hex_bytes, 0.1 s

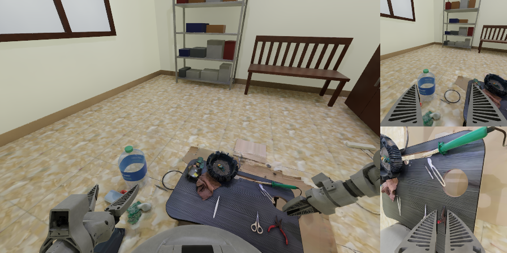R 429 667 357, -51 85 14, 81 53 -27, 20. L -230 433 302, 0 34 94, 100 -3 1, 119. Base. Camera 727, 0 55 84, 100 -1 0

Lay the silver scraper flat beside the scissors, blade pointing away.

83C7FF81475F7C2751D2A800800800800800800024800800800
